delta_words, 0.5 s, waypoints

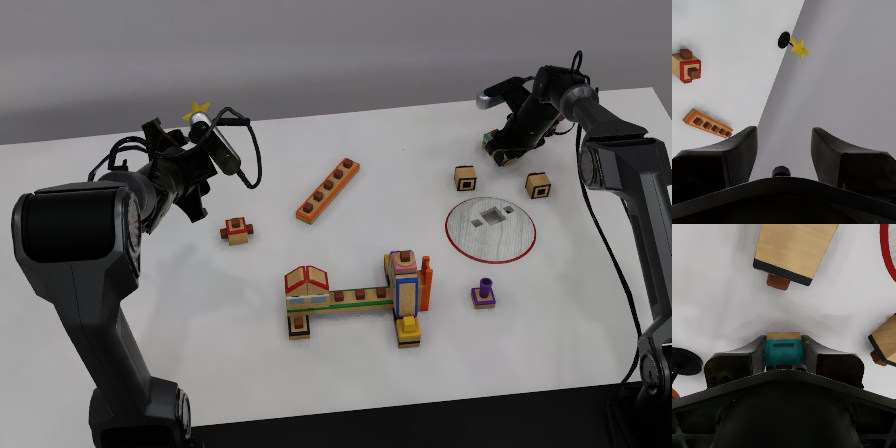R 305 1029 1123, -17 94 29, -86 0 -51, 31. L -207 809 875, 10 51 86, -43 -76 50, 44. Camera 1047, 0 73 68, 100 0 0

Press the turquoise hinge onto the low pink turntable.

R left 16 up 37 near 30 ccw 6 close 31 L right 0 tipaway 0 open 1
